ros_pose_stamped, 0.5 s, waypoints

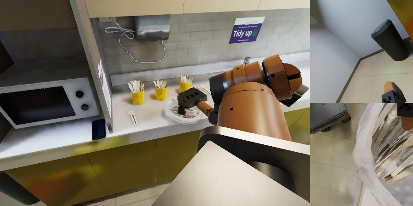R 474 -704 35, -3 1 -100, -46 89 3, 47, tips -96 -76 148, -101 -122 152, -78 -141 150, -37 -90 43, -19 -109 34. L 565 510 -243, 86 31 -41, 31 -95 -8, 151, tips -95 46 167, -183 208 116, -160 232 110, -37 90 43, -18 109 35. Base. Head -45 38. Camera 77 -41 687, 56 -55 -61, -71 -71 -1
right_pose: {position: {x: 0.4736, y: -0.7039, z: 0.0351}, orientation: {x: 0.236, y: -0.972, z: -0.011, w: 0.014}}
right_gripper: {position: 0.0473}
right_thumb: {thumb_x: -0.0960, thumb_y: -0.0755, thumb_z: 0.1475}
right_index: {index_x: -0.1012, index_y: -0.1217, index_z: 0.1518}
right_middle: {middle_x: -0.0779, middle_y: -0.1407, middle_z: 0.1500}
right_ring: {ring_x: -0.0369, ring_y: -0.0901, ring_z: 0.0432}
right_little: {little_x: -0.0190, little_y: -0.1088, little_z: 0.0343}
left_pose: {position: {x: 0.5647, y: 0.5101, z: -0.2431}, orientation: {x: -0.833, y: -0.110, z: -0.529, w: 0.118}}
left_gripper: {position: 0.1510}
left_thumb: {thumb_x: -0.0950, thumb_y: 0.0460, thumb_z: 0.1670}
left_index: {index_x: -0.1830, index_y: 0.2076, index_z: 0.1155}
left_middle: {middle_x: -0.1603, middle_y: 0.2322, middle_z: 0.1101}
left_ring: {ring_x: -0.0367, ring_y: 0.0905, ring_z: 0.0431}
left_little: {little_x: -0.0184, little_y: 0.1090, little_z: 0.0347}
base: {forward: 0.0000, left: 0.0000, turn_left: 0.000}
head: {pan: -0.787, tilt: 0.662}

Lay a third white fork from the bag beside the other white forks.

right_pose: {position: {x: 0.4732, y: -0.7039, z: 0.0313}, orientation: {x: 0.240, y: -0.971, z: -0.009, w: 0.010}}
right_gripper: {position: 0.0382}
right_thumb: {thumb_x: -0.0959, thumb_y: -0.0756, thumb_z: 0.1474}
right_index: {index_x: -0.0972, index_y: -0.1157, index_z: 0.1484}
right_middle: {middle_x: -0.0736, middle_y: -0.1341, middle_z: 0.1473}
right_ring: {ring_x: -0.0368, ring_y: -0.0902, ring_z: 0.0438}
right_little: {little_x: -0.0191, little_y: -0.1091, little_z: 0.0344}
left_pose: {position: {x: 0.5647, y: 0.5100, z: -0.2431}, orientation: {x: -0.833, y: -0.110, z: -0.530, w: 0.118}}
left_thumb: {thumb_x: -0.0942, thumb_y: 0.0461, thumb_z: 0.1669}
left_index: {index_x: -0.1829, index_y: 0.2075, index_z: 0.1156}
left_middle: {middle_x: -0.1599, middle_y: 0.2320, middle_z: 0.1105}
left_ring: {ring_x: -0.0368, ring_y: 0.0905, ring_z: 0.0428}
left_little: {little_x: -0.0187, little_y: 0.1092, little_z: 0.0341}
base: {forward: 0.0000, left: 0.0000, turn_left: -0.001}
head: {pan: -0.785, tilt: 0.661}
